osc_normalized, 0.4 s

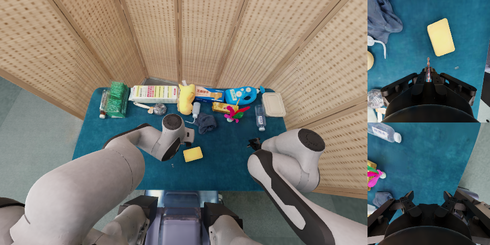R 376 -342 171, 0 0 -100, -94 -34 0, 85. L 423 51 86, -1 -2 -100, -100 1 1, 8. Camera 253 2 853, 37 3 -93, 9 -100 0

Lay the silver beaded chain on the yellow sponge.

[0.000, 0.000, 0.000, 0.000, 0.000, 0.000, -1.00, -0.135, -0.337, -0.010, 0.004, -0.003, 0.008, 1.00]
